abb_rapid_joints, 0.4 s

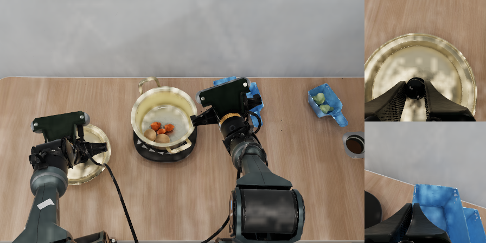R joints -2 86 -30 -33 -20 16, 374 -124 105, 82 18 -54, 30 -94 14, 1. L joints 13 70 -29 1 29 4, 239 220 78, 46 9 -88, 20 -98 0, 22. Camera -120 -42 976, 44 1 -90, 1 -100 0
T_ROB_R: MoveAbsJ [-2.4,86.1,-30.5,-33.0,-19.5,15.5], vmax, fine, tool0;
T_ROB_R: g_MoveTo 1.3;
T_ROB_L: MoveAbsJ [13.0,70.4,-28.8,0.7,29.4,4.0], vmax, fine, tool0;
T_ROB_L: g_MoveTo 22.0;

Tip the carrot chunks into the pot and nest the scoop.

T_ROB_R: MoveAbsJ [-4.3,86.9,-31.3,-33.1,-19.9,15.0], vmax, fine, tool0;
T_ROB_R: g_MoveTo 0.0;
T_ROB_L: g_MoveTo 0.0;
